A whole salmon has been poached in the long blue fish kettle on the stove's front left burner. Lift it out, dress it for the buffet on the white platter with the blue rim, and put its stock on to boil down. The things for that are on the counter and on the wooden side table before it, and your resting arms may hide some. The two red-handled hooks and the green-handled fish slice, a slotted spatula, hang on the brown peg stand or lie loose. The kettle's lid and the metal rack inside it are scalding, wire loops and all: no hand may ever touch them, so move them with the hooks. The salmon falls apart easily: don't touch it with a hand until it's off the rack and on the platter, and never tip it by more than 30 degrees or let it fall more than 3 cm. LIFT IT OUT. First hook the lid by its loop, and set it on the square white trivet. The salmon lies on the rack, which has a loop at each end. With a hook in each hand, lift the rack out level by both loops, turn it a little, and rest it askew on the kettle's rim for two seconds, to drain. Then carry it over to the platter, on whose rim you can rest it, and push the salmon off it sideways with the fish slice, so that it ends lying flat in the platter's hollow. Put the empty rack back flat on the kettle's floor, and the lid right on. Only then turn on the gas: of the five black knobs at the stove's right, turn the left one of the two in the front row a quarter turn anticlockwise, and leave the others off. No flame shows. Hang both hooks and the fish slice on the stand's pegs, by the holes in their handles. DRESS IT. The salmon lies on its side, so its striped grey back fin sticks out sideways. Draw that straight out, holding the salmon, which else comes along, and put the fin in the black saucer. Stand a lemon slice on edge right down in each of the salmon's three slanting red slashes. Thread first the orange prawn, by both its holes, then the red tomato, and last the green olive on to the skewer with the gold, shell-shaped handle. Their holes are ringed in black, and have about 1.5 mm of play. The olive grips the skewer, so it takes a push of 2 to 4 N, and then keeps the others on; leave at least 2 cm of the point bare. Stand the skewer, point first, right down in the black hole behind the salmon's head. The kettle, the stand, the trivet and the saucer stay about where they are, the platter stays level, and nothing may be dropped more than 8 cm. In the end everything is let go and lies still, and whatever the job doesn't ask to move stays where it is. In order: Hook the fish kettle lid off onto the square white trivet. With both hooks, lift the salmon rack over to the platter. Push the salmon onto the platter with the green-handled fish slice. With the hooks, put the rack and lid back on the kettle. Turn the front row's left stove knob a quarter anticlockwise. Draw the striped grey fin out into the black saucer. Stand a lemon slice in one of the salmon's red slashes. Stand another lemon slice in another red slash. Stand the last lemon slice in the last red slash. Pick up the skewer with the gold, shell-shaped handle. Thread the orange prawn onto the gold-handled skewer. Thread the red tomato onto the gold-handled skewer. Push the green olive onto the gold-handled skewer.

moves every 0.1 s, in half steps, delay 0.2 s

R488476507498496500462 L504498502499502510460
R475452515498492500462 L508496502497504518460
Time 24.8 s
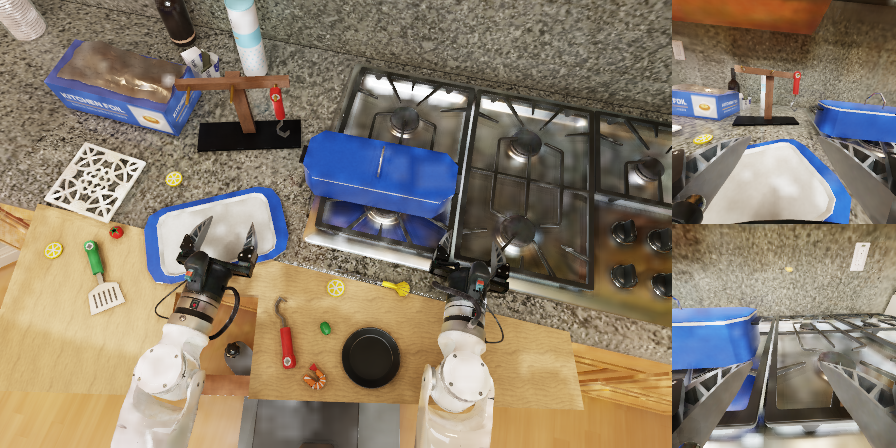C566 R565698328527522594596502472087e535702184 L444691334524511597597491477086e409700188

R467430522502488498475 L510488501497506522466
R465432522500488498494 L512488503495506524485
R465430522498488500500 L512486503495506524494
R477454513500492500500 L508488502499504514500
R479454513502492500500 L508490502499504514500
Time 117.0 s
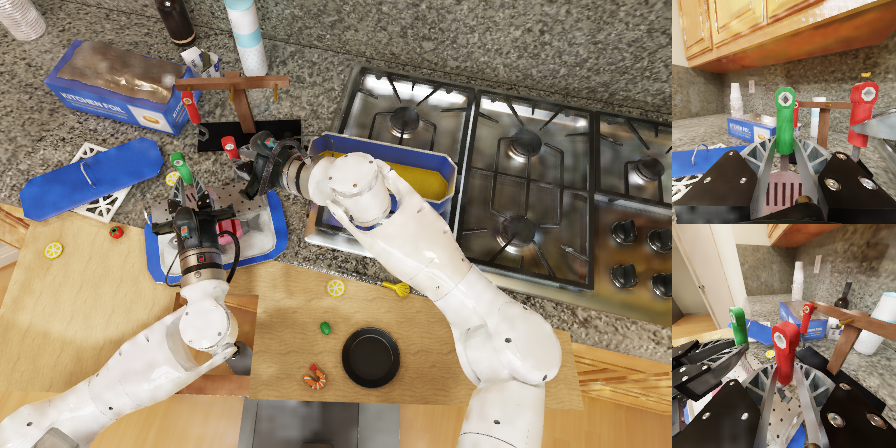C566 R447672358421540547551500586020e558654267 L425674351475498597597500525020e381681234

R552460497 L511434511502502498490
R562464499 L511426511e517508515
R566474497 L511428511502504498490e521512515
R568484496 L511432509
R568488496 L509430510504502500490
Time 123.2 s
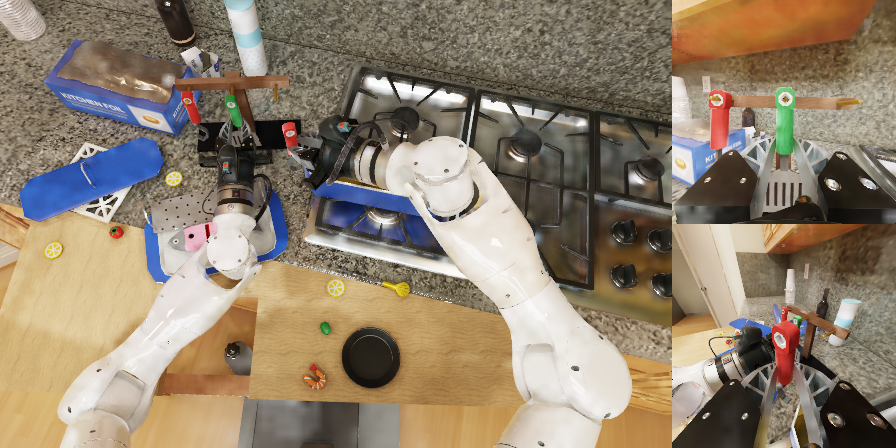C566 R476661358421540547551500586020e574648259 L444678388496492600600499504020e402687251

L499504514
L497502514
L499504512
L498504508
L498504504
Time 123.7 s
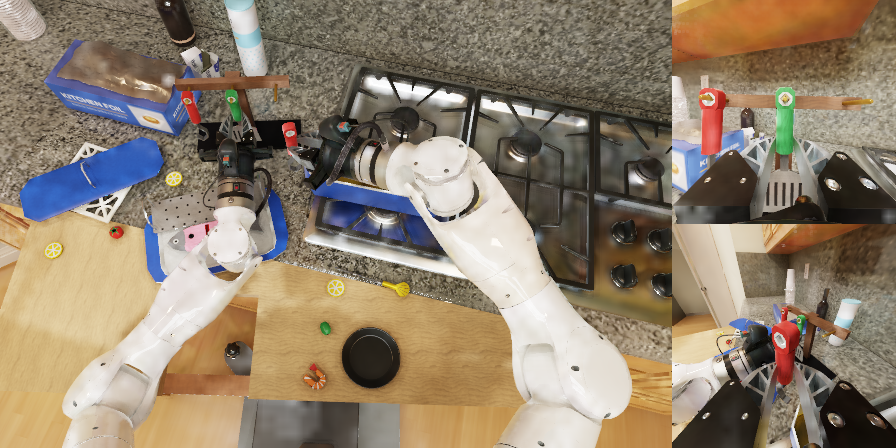C566 R476661358421540547551500586020e574648259 L444679391496492600600499504020e404686252

L498502500
hold
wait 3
L500502500500500500529
L500502500500500500529
L500502500500500500520
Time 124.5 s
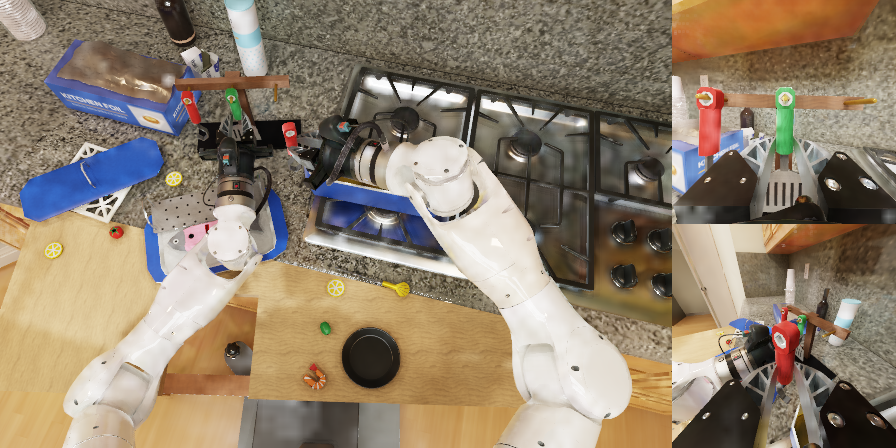C566 R476661358421540547551500586020e574648259 L444679392496492600600499504024e404686253

hold
hold
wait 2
L501498484
L502494466
L499490446498502502500
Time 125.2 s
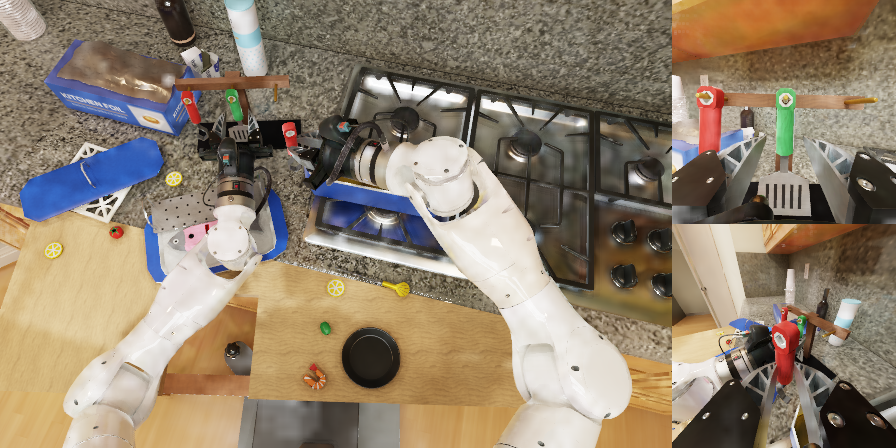C566 R476661358421540547551500586020e574648259 L444679391496492600600499504047e403686252

L499486434496506502500
L483486447486516503500
L472488465478524507500
L461480480478524509500
L465486486476526507500
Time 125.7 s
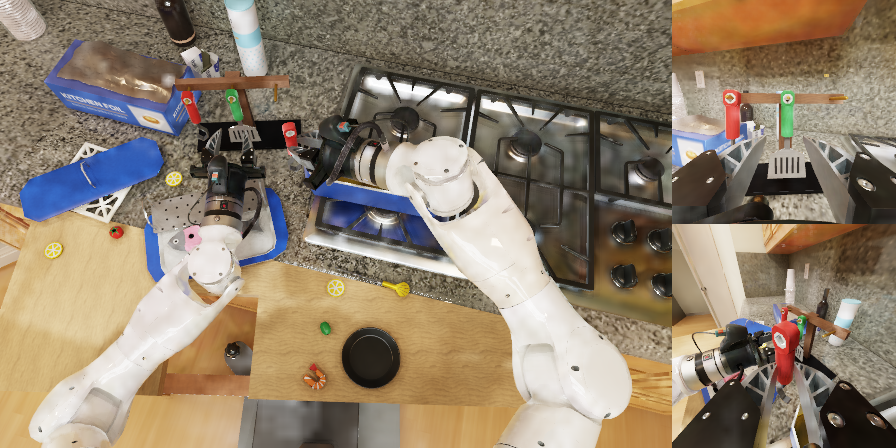C566 R476661358421540547551500586020e574648259 L441679379504501600600501496047e392684244

L463486490476526509500
L458482494478526509500
L460486498476526509500
L452492504476524509500e476452505
L452492510476524509500e489458519
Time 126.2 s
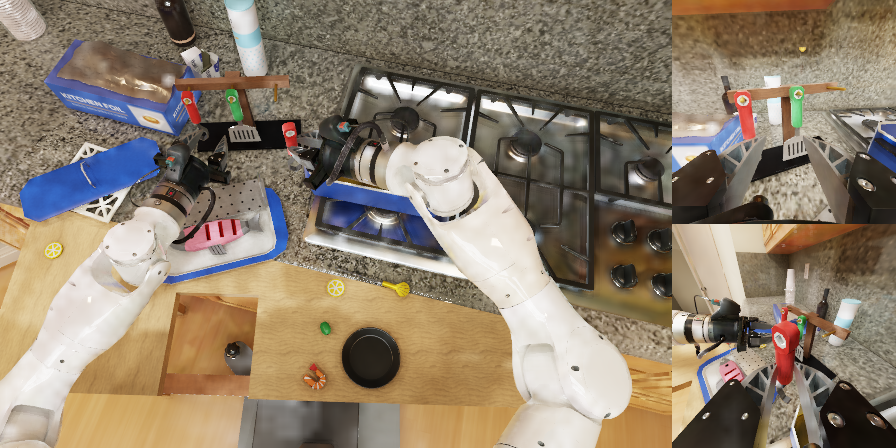C566 R476661358421540547551500586020e574648259 L433677376528525593595505470047e375669240

L449494515476522509500
L449494519476522509500
L449500521474522509500
L449500523474522509500
L449500525474522507500
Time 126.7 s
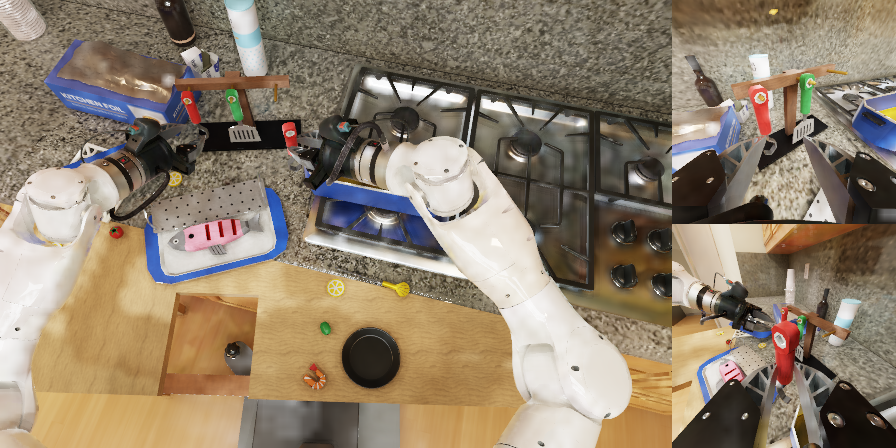C566 R476661358421540547551500586020e574648259 L423677378546547575584503447047e374657246

L468502536478516507500
L484502543484510505500
L498502530490506503500
L493502522
L501500518
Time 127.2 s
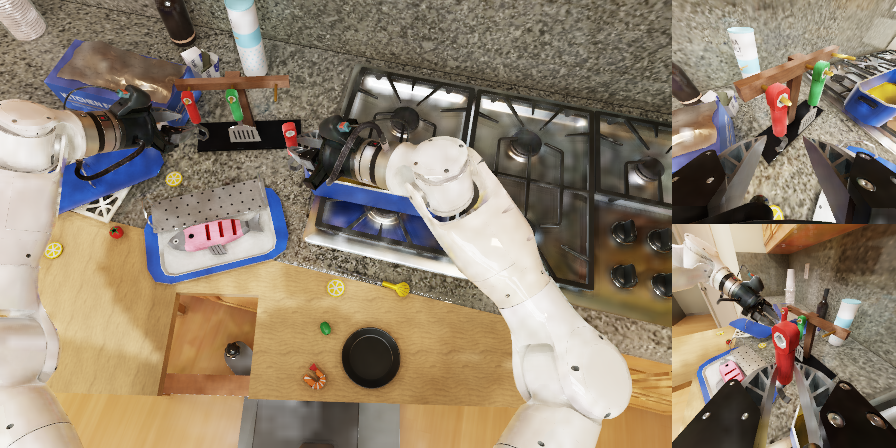C566 R476661358421540547551500586020e574648259 L419678384555562556573497432047e385644264

L513498515
L511498513
L507500512
L507498512
L509496512
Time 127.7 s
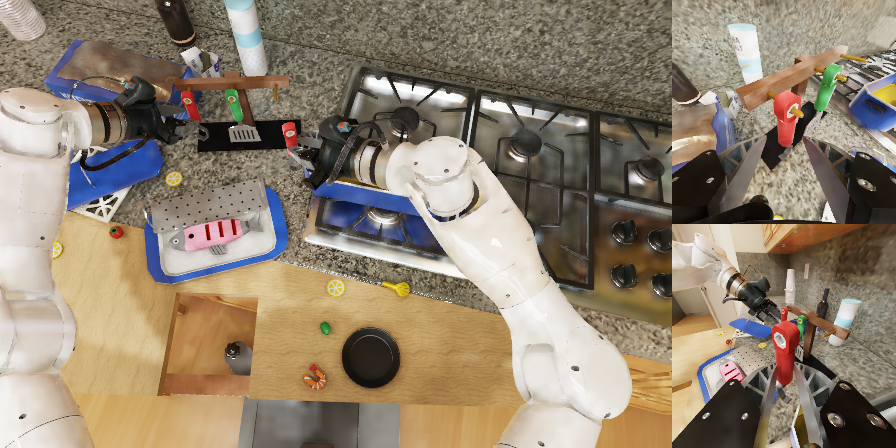C566 R476661358421540547551500586020e574648259 L420679388554563555574496432047e391641269

L509496512
L504498508
L500498504502498500462
L498498500502498500462
L500498498500500500475
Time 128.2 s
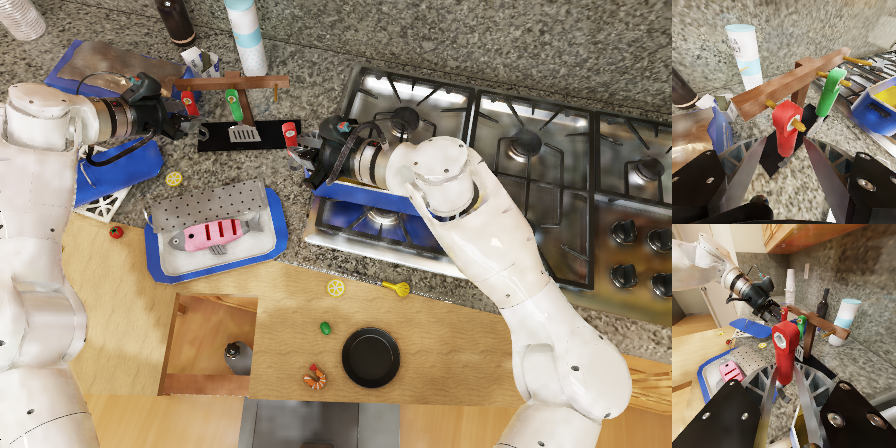C566 R476661358421540547551500586020e574648259 L422679391554563556574497432041e395640272

L500498500500500500490
L500498500500500500490
L500498500500500500490
hold
hold
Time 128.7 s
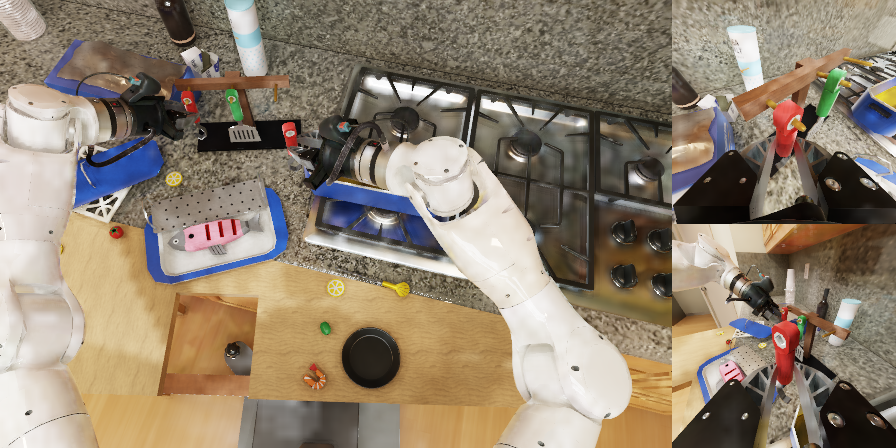C566 R476661358421540547551500586020e574648259 L422679390554563556574497433020e393641271

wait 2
L500498492
L501498486
L502498468
L506496454
R484502499 L501492440502500500490
R468504500500498498490 L494490432502498500490
R474504497 L500494456
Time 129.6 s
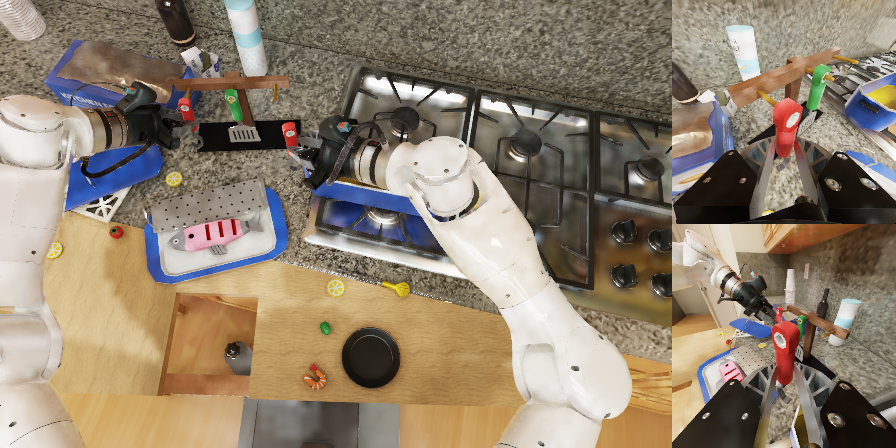C566 R475661358421540547551500586020e573648259 L421678383553563557575496434020e384644264

R476504503 L496490458504498502490
R466506506 L477488447504492500490
R456506500 L467486442504490500490
R460510500 L477486441504492500490
R458512500 L475486437504492500490
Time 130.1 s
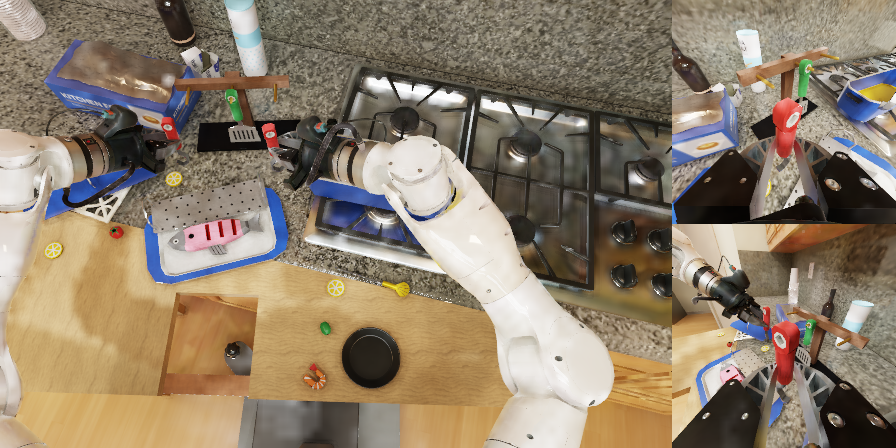C566 R466662358421540546550499587020e569649262 L415675370550561561579498438020e372648248

R458512500 L473486439504492500490
R462514502 L475488439504492502490
R468518502 L475488441504492502490
R472520501 L477488447504494500490
R480514503 L486494465
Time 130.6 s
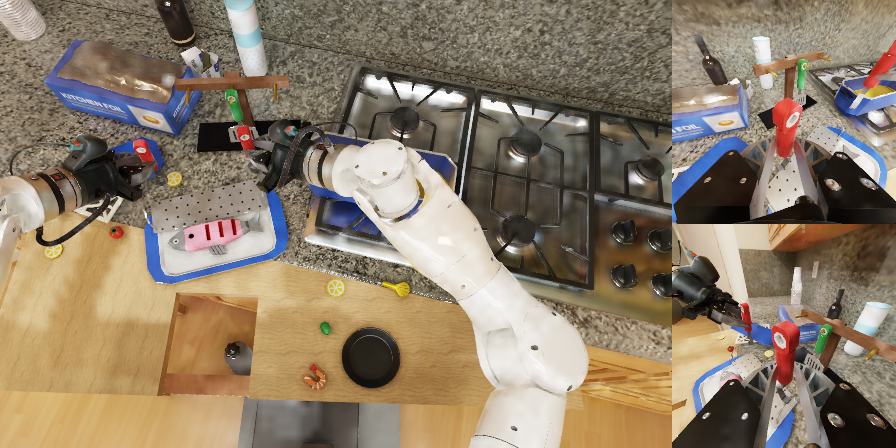C566 R455664357421540546550499587020e563651265 L407671355545559567584499446020e362644230

R482518503 L491512478500498502490
R484524505 L493524486
R484528503 L493528486500498500490
R488522505 L493522490
R492514502 L498514492
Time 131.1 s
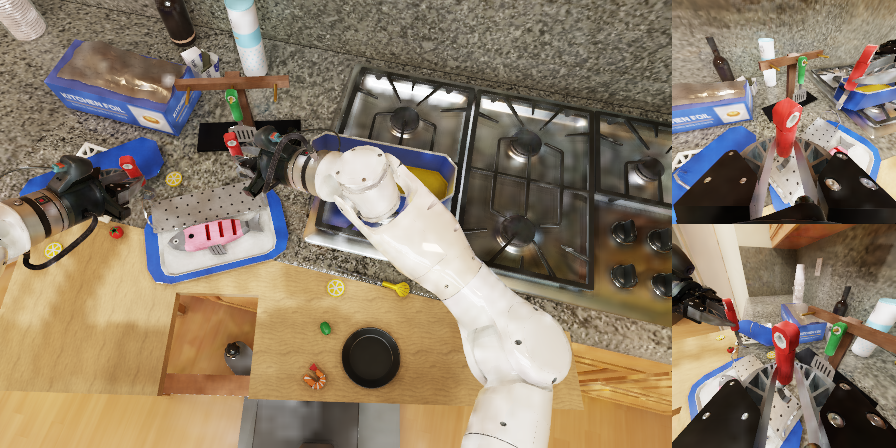C566 R449668357421540546550500587020e559653267 L403672348543558570585500448020e359635219

R498514502 L500508496
R502516502
R502520502
R502518504
R504518504
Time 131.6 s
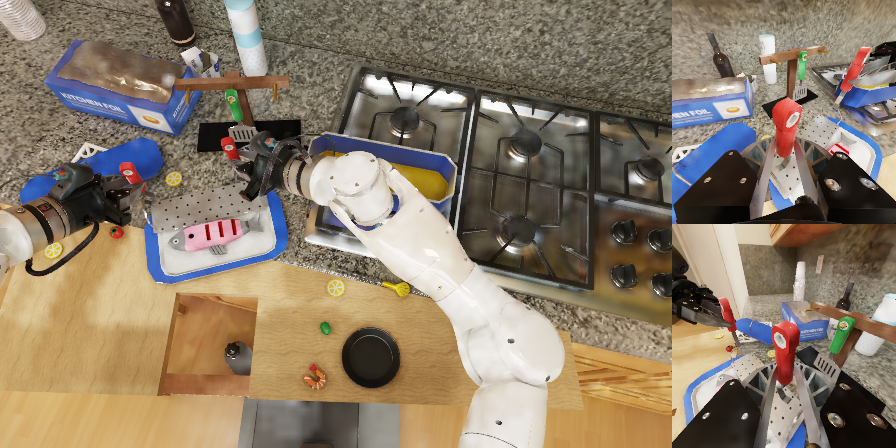C566 R447671357421540546550500587020e558654267 L403674347542558570586500448020e359633217

R502512502
R502506502
R502502502
R502502502
R502502502
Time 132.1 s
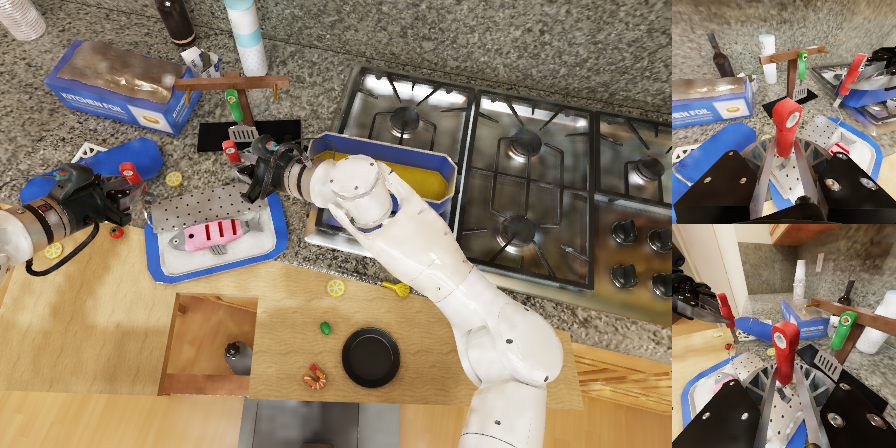C566 R447674358421541546550500587020e558655267 L403674346542558570586500448020e359633216

R502502502
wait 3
R502520502498502502490 L502516500504494492490
R502538502498502504490 L502532502507488484490
R504542500 L498546496501494490490
R508534502 L496540492
R516518505 L484520495
R526508505 L474510493
R528500507 L468502494
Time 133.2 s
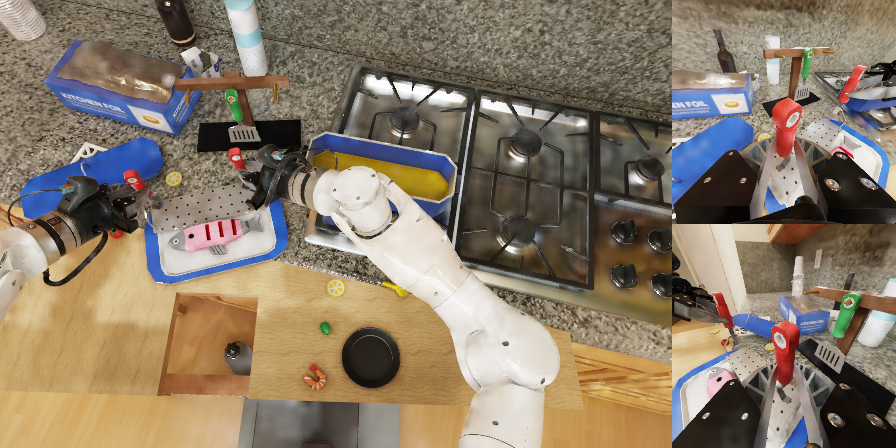C566 R448681358421539546551501586020e558658265 L402681346543552574588495452020e359630214

R526496507 L470500494
R514484505 L482488497
R506470504 L492476500
R498466500 L498468502
R496468498 L498468502
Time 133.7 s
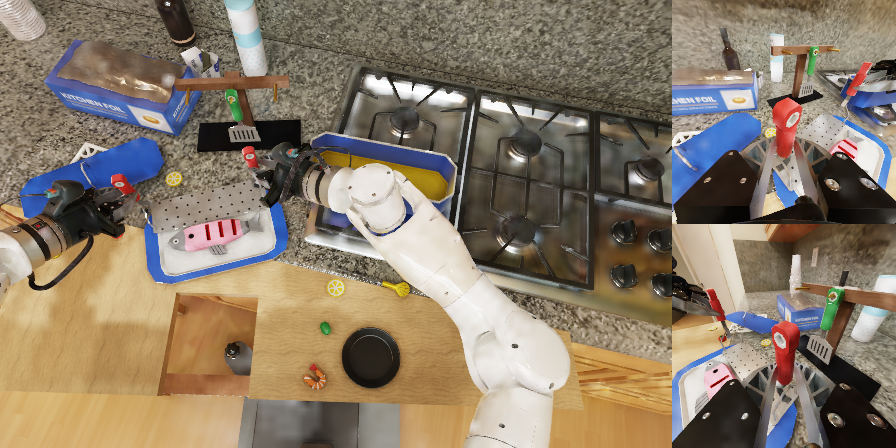C566 R454682360421540546551502586020e561658264 L397681345543553573588495452020e359628213

R496464500 L498466504
R496456504 L498460506
R494468502 L500468508
R496484500e496506500 L500486506
R496496498e496508498 L502496502
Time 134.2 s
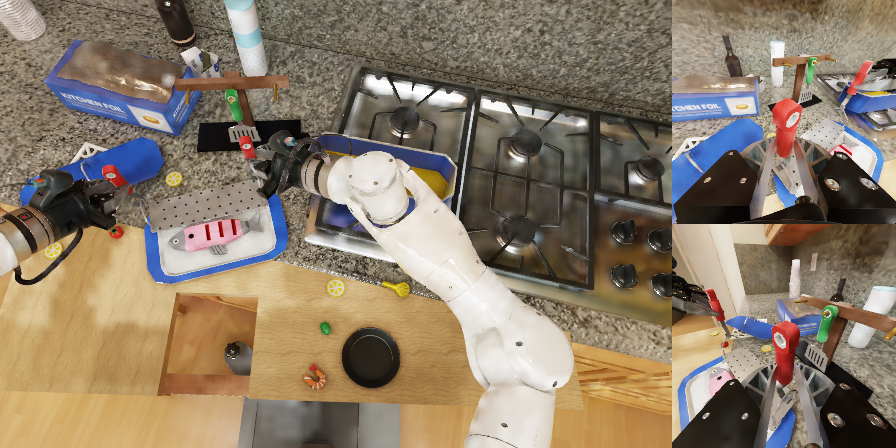C566 R454673360421540547551501586020e561655265 L396673345543553573588495453020e359628212

R496496498 L502496500
R496496498 L502496500
R496496496 L502496500
R496494496
R498494498
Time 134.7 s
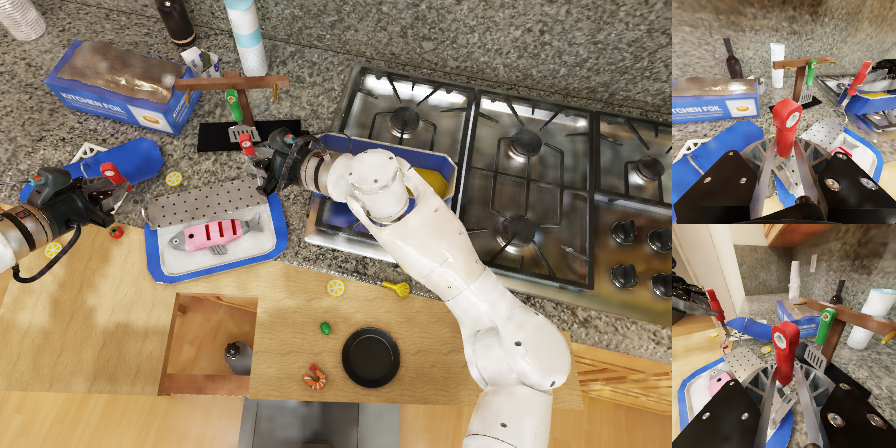C566 R454673361421540547551501586020e560655266 L396672346543553574588495453020e359628212

R498496498
hold
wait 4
R512478499500502500490 L512478503
R524458499502504500490 L522458507500504500490
R540432500502508500490 L539430514502508500490
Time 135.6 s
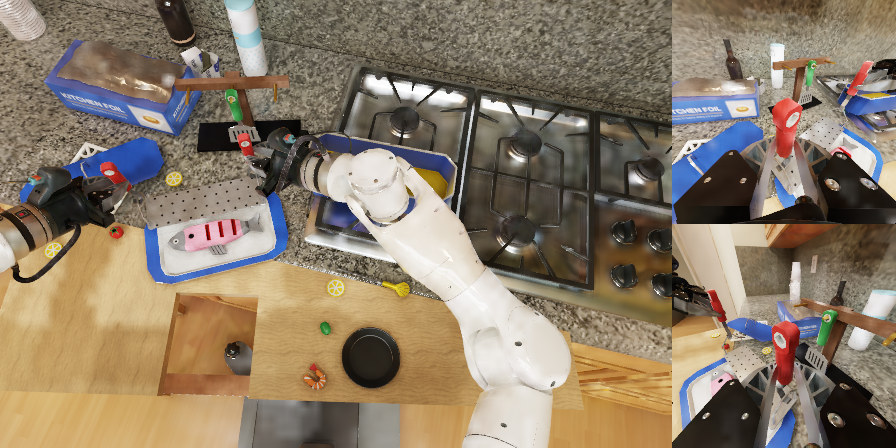C566 R454672360421540546551502586020e561655265 L397672346543553573588495453020e359629213

R546422496500508500490 L541418516502508500490
R550412497502508500490 L545408518504508498490
R550416497502508500490 L545410518504506498490
R562432497500510500490 L555426521502508500490
R574448496500510500490 L567438523502510500490
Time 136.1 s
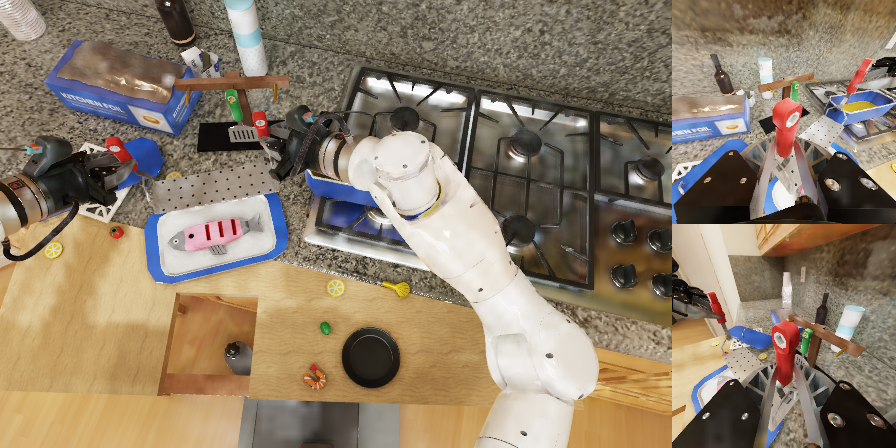C566 R465654359424539552557501582020e567650263 L407655348548553570584495447020e360637222

R576474498500510500490 L571464522502510498490
R572490496500510500490 L567486521502510500490
R554504495500508500490e536488470 L551502515498508500490
R554504497500508500490e536484468 L551502515500506500490
R562504497500508498490 L557502519500506500490
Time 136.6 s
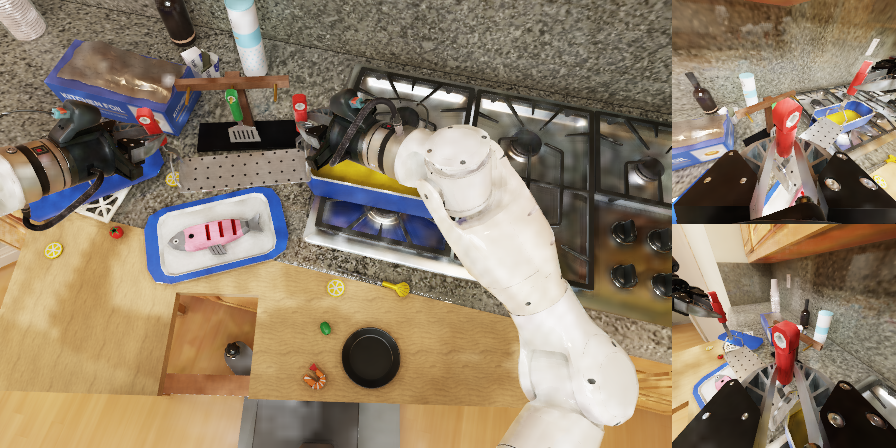C566 R483644359429539558564502577020e576646257 L424644353554552566579495439020e365643237

R558502501500508498490 L555504513498508500490
R554502497500508500490 L551502515500508500490
R562504495500508500490 L559502521500508500490
R556504499500508500490 L553504517500506500490
R554504497498508500490 L551502517500506502490e515482527
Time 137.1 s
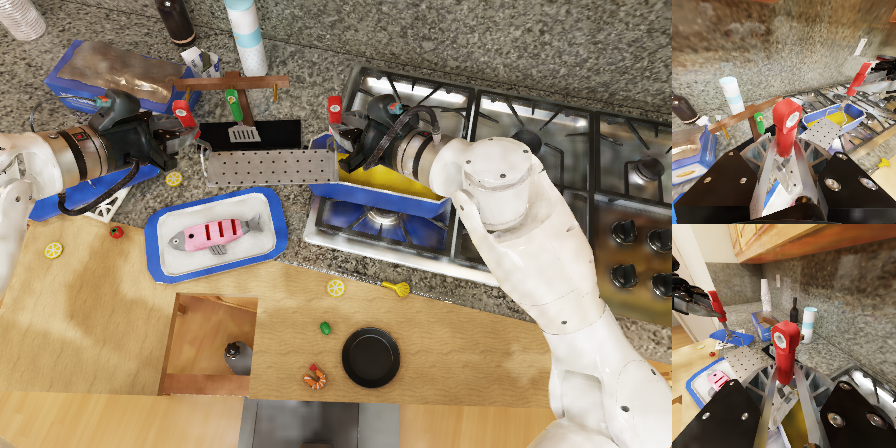C566 R497644358433539563569501572020e583644249 L439644356559552562575495434020e369642246

R562504497498508500490e526484465 L559504519500508502490e520476531
R558504499500508500490e524482469 L553504515500508500490
R554504497500508498490 L551504517500506500490
R562504497500510498490 L559500521500506500490
R556504499500508500490 L555502517500506500490e524478529
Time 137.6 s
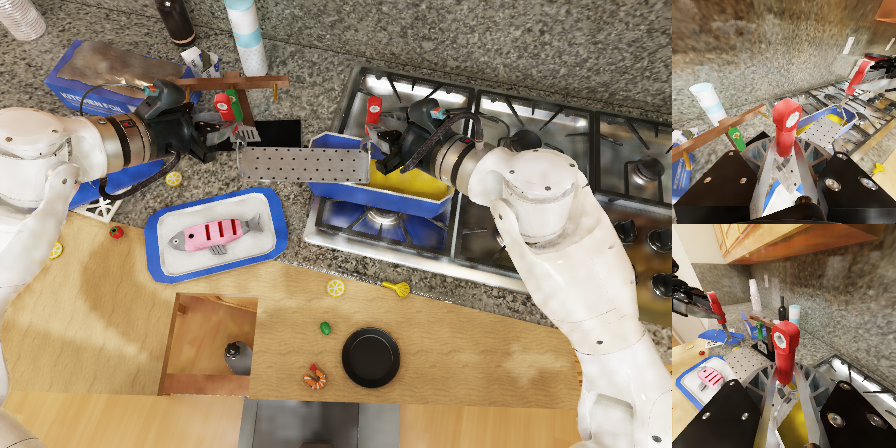C566 R512645358438539568574501567020e590642241 L453645360563552558570495428020e374639254

R552504497498506500490 L549502517500506500490e523472525
R562504497498508500490 L557504521500508502490
R562504501500510500490 L555504517500508502490
R558504501500510500490 L551502519500506500490
R564506499498510500490 L557500523500506500490
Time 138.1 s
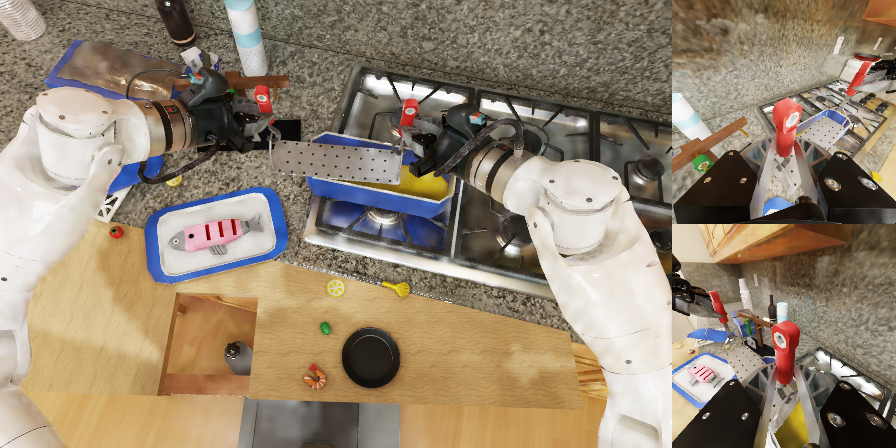C566 R526644357443539572579501562020e593640234 L469645364567552553564495423020e382635262

R558502499498508500490 L555502517500506500490e533474524
R558504499500508500490 L553502517500506500490e533470522
R564506499500510500490 L555504523500506502490
R562508501498510498490 L553506517500508502490
R538530500 L529528515
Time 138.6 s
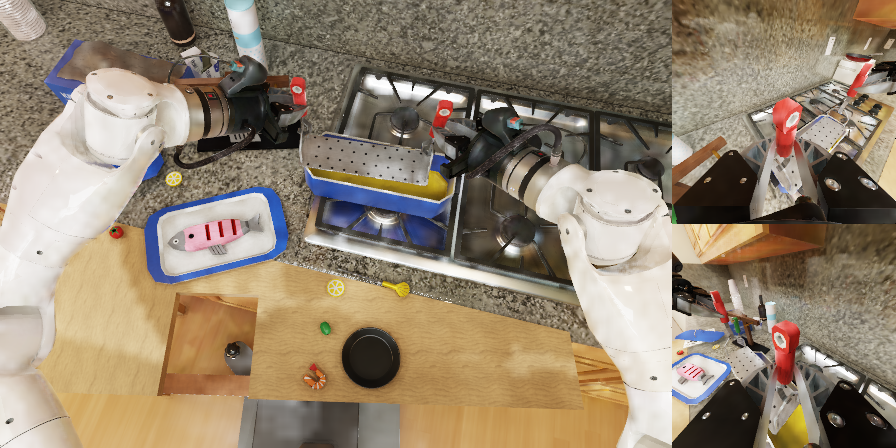C566 R540645356448539576583501556020e596639228 L484645367571552548559495419020e390632269

R526550499500504500490 L517550513
R518572499 L508570506
R506570498 L504570500e494516496
R500570498 L498570502e492516494
R502570498 L500572500
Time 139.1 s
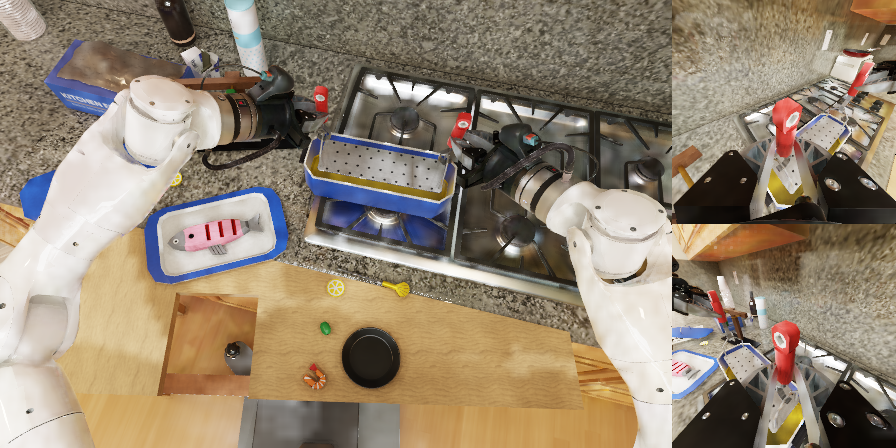C566 R548654356451538578585501552020e597640223 L491654370572552546557495418020e395634272

R504564498 L500564500
R504556498 L500556500
R504540500 L500538500
R504530500 L500528500
R504524500 L500522502
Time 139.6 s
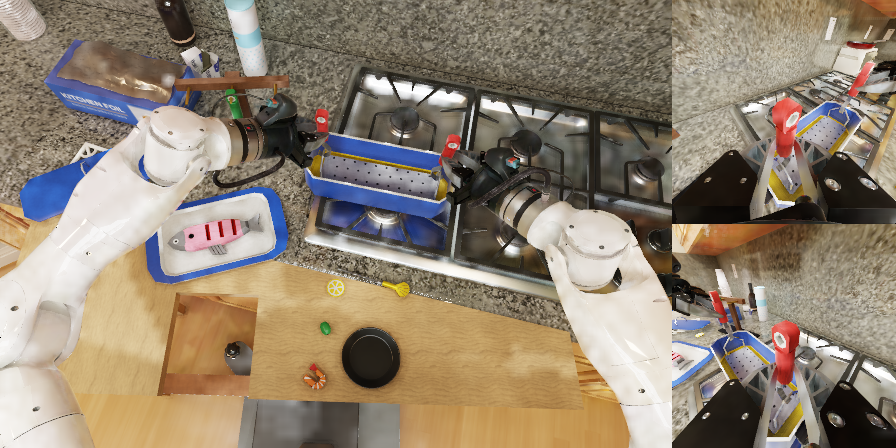C566 R548667356451538578585501553020e598642222 L491667370572552546557495418020e393638271

R504526500 L498526502
R504528500 L498528502
R504528502 L498530500
R494524504 L510522499
R484516505 L520514497
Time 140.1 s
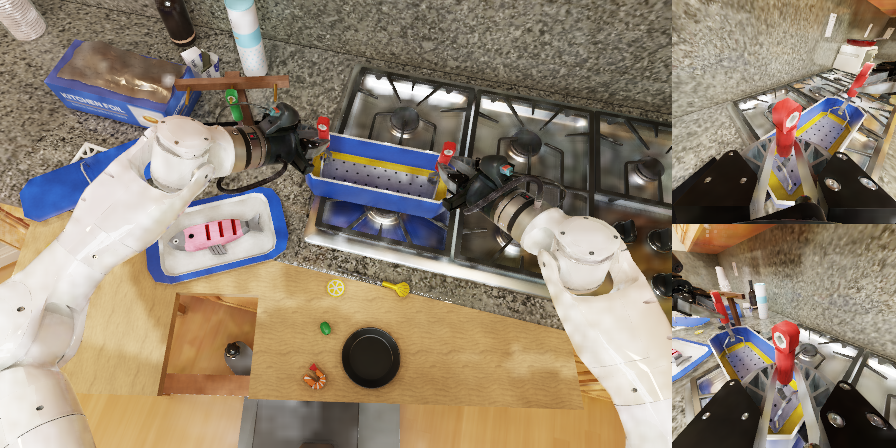C566 R547672356450538578585501553020e598643221 L491672370572552546556495417020e393640271

R476510505 L530508492
R474508505 L530506492
R480488503 L522488495
R490468503 L514470495
R498446504 L504446502
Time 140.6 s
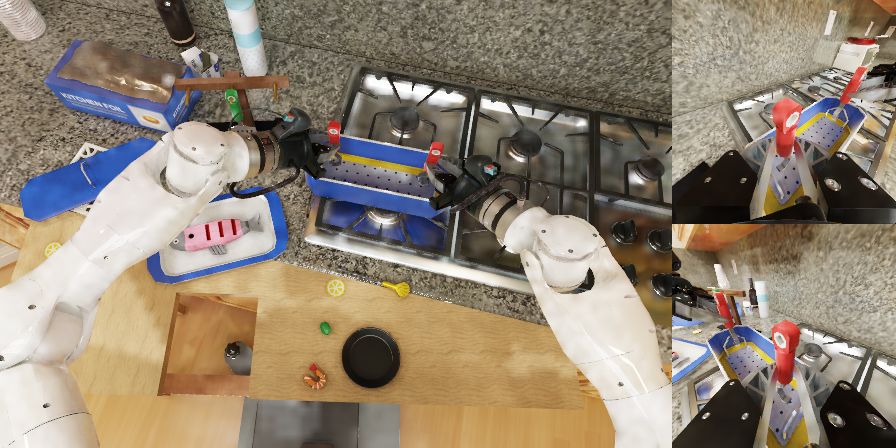C566 R541674358451539578585501553020e597644224 L497674368572552546556495418020e395641272

R502438502 L502436502
R504460502 L498460504
R504490500e498508502 L496488504
R504508498e498512500 L496506502
R504508500 L498506502
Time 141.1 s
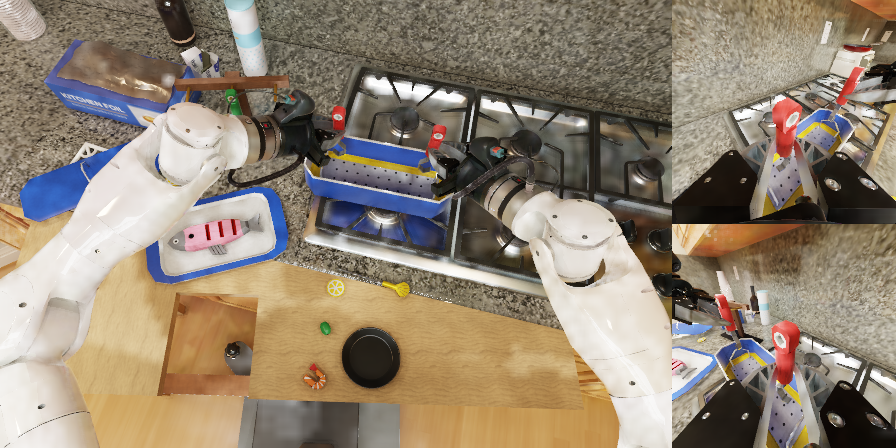C566 R540663358451538578585501553020e597643225 L498662368572552546556495417020e396637273

R502506500 L498506502
R504506500 L498506502
R504502500 L498506502
R504502500 L498504502
R504502500 L498504502
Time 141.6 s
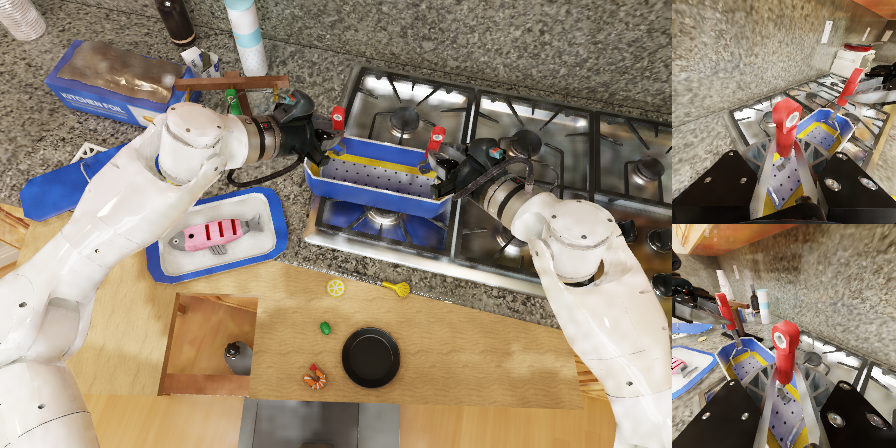C566 R540663358451539578585501553020e596644226 L498663368572552546557495418020e396637273

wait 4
R482484505500498500490 L480480499
R464468510498496500490 L460462500500496500490
R449462515500494500490 L436458507502490500490
R447470515 L434470501502490498490
R443476513500496500490 L430480502500490500490
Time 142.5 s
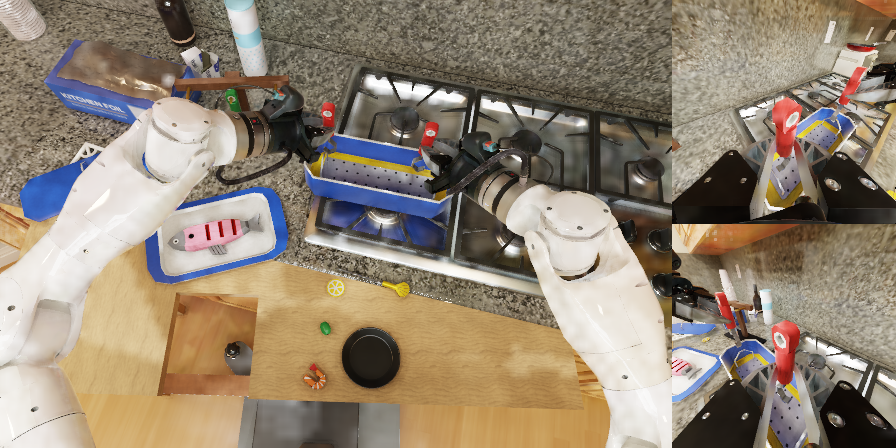C566 R536660359450540577584502554020e595645229 L492660368571553548558495419020e394636271

R460480506 L460486498
R462488510500496502490 L460490498502494500490
R453498514500496500490 L442496499502492498490
R435498513500492500490 L424500504500490498490e460490468
R462498508 L458498500e477486479
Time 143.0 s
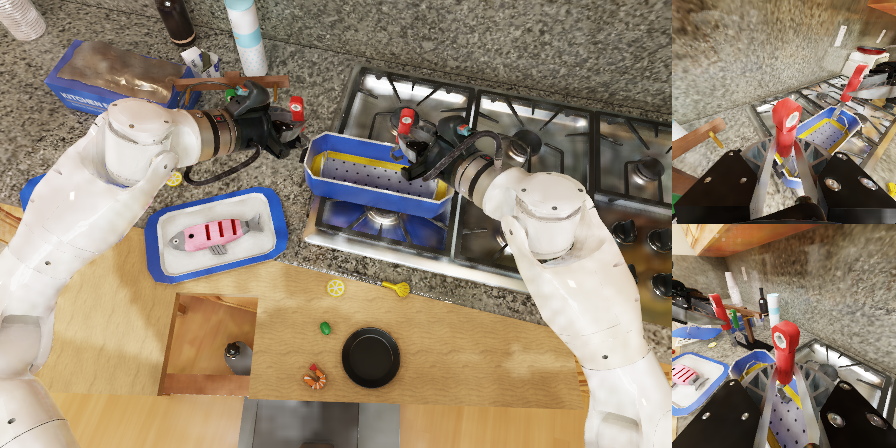C566 R524657362447540575582502557020e591646237 L478657369567552553564495424020e386635266

R462496510500498500490 L458496500500494500490
R451496513500496500490 L442498499500492500490
R433496512498492500490 L422500504502488500490
R464498510 L456498500502494500490
R462498510500498500490 L458498500500494500490
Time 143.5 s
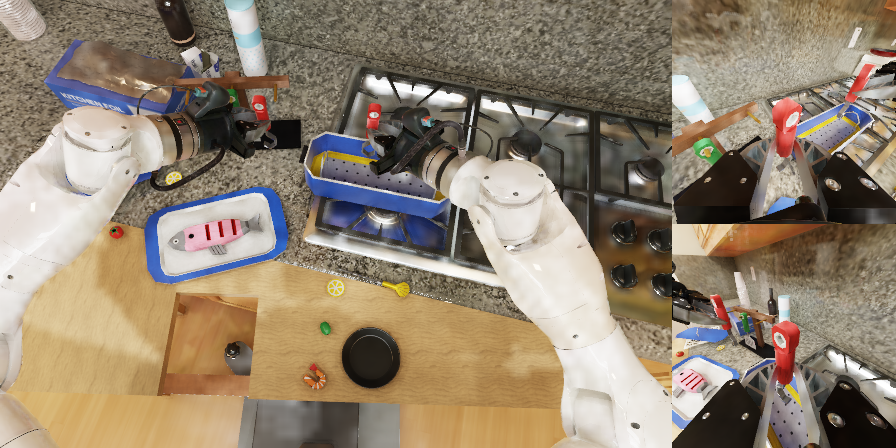C566 R511656364443541572579503561020e586647245 L462657369563552558570495429020e379634259

R451498515500496500490 L442498499500492500490
R435498511500494500490 L422500502500488500490
R464498510 L456498500502494500490
R462498510500496500490 L458498500502494500490
R451496515498494500490e475486529 L442500499500492500490
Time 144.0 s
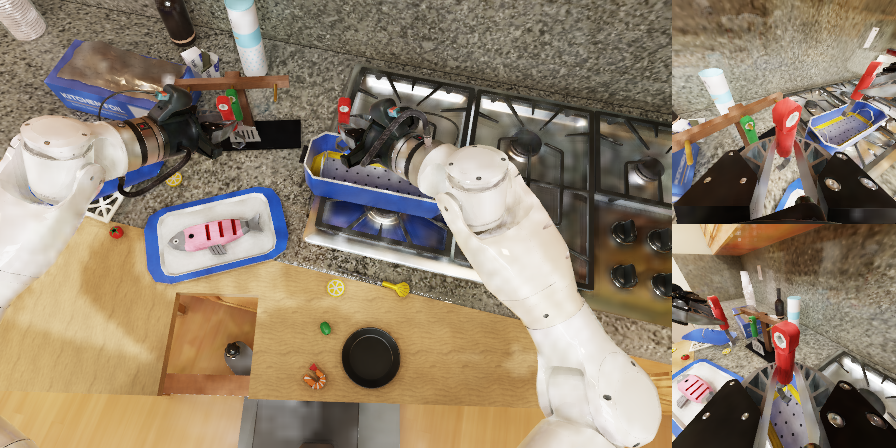C566 R498656367441541569577503564020e580648252 L447658370558553562575495434020e373634253

R435498511498494500490e468484534 L422500502500490500490
R462496510 L454500502500494498490
R460498508500496500490 L452500502502492498490
R451496515500496500490 L440502501500490500490
R435498511498494500490 L422504502500488500490
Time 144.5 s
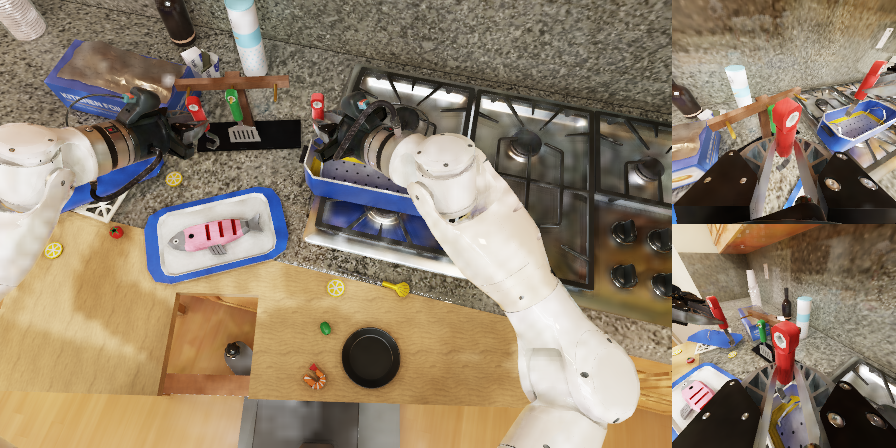C566 R487656370438542567575504567020e574646258 L434658370554552566579495439020e370634248

R462498510 L454502502
R469504512500496500490 L450504503500494500490
R459512514 L440508501500492500490
R445516513500494500490 L418508504502488500490
R466510510e479486515 L450504503500492500490
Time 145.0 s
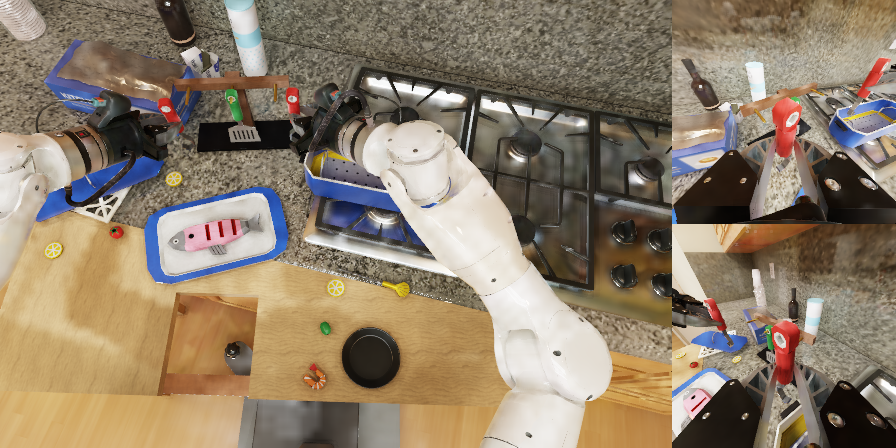C566 R477656372436542564572505569020e567646264 L422660370550552569582495444020e367635244

R484522509500498500490e490492507 L452506500500492500490
R486536509500496500490 L440508501500490500490
R480550507 L420512502500488500490
R488534505 L452508502500494500490
R494534502498498500490 L450508503500492500490
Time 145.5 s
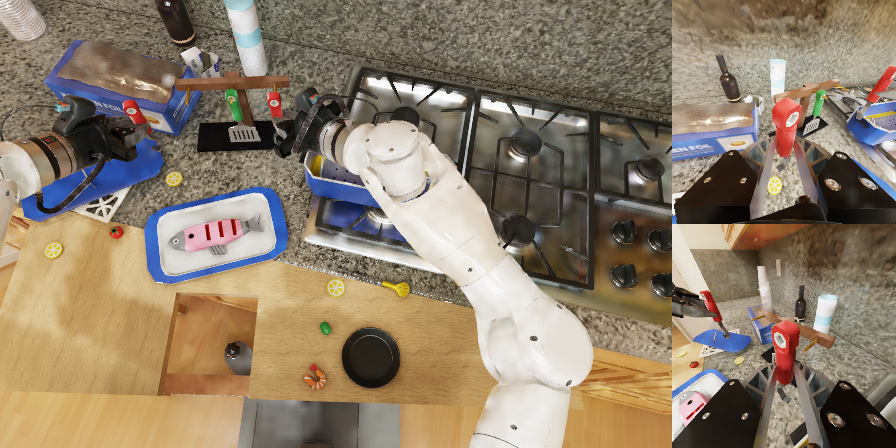C566 R468663375433542561569505572020e562645267 L404662371543552573588495452020e365635239

R496542504 L440510503502490498490
R496556504498496500490 L422516502500488500490
R496536502 L450512501500492500490
R499520512 L452508500500492500490
R495514520 L438512501500490500490
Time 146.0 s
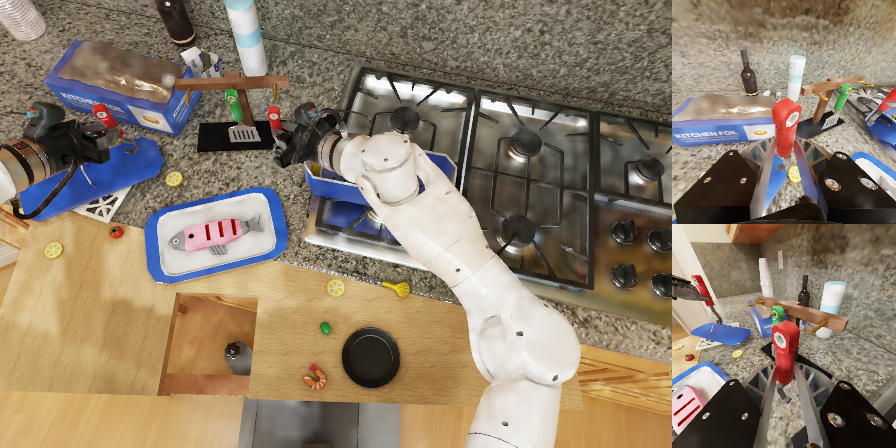C566 R466674376432543559567506574020e560648268 L390665372538552576591495459020e364635236

R495518526 L420514502500488500490
R499510520 L448510501500492500490
R501504514 L456508500502494500490
R499498512 L456510502502494500490
R497498510 L448512501500492500490
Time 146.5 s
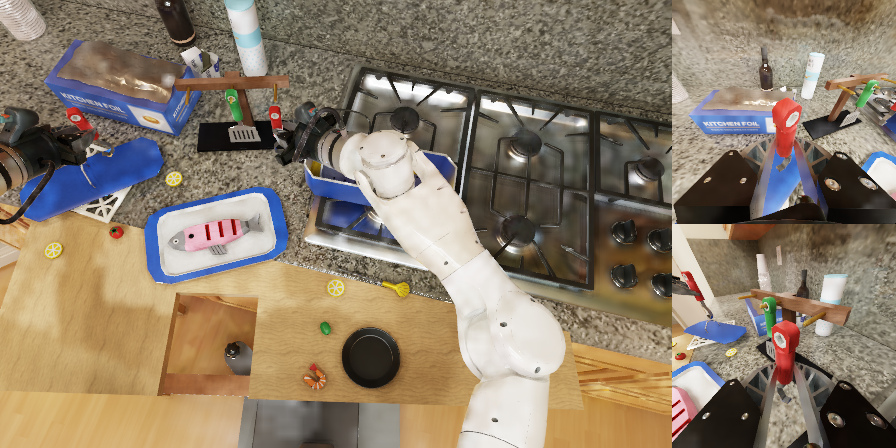C566 R466678380431543559567506574020e556649269 L377668372532552579594495465020e364636235

R499498510 L460508500500494500490
R498498508 L470506500500494500490
R498498506 L476506499
R498498504 L484502501
R498496502 L488506501
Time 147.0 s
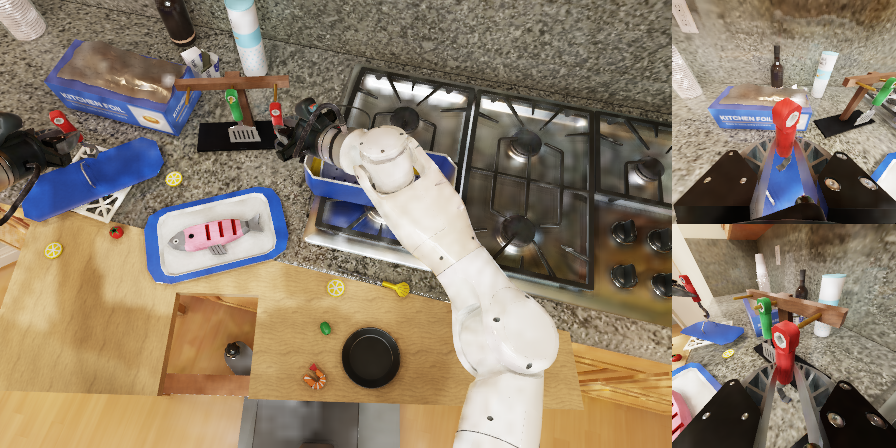C566 R466678382431543559567506574020e554648270 L368670372528552580595495470020e364636235

R496496500 L496510500
R496496500 L494514498
R496496500 L494512496
L494512496
L494506498
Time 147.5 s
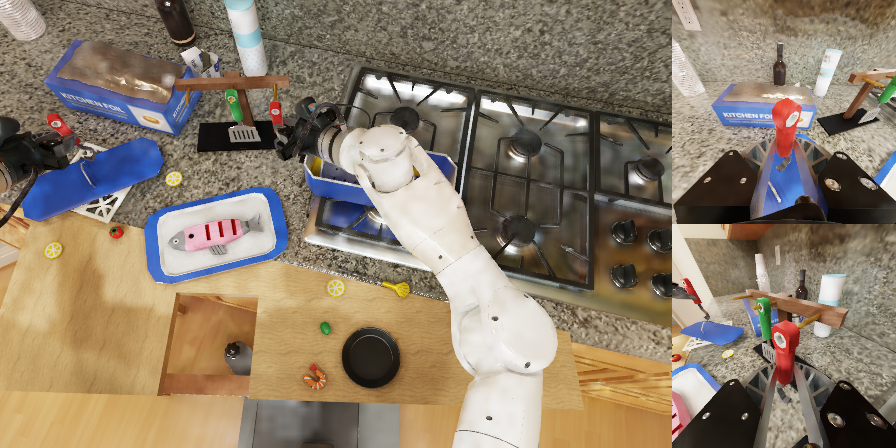C566 R466678383431543559567506574020e553648270 L365673372528552581595496470020e364636236

hold
hold
hold
hold
R500502506500502498490
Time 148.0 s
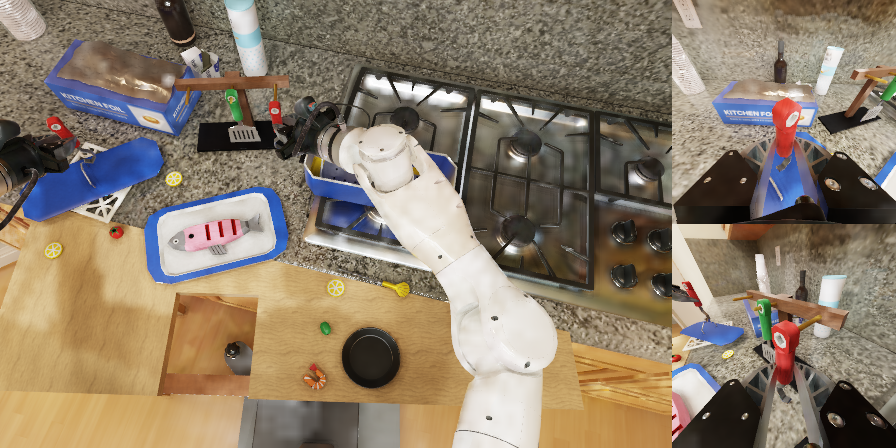C566 R466678383431543559567506574020e553648271 L364674372528552581595495470020e364637235

R501502512502502494490
R503502510
R504502508
R502502508
R500500508
R500500508
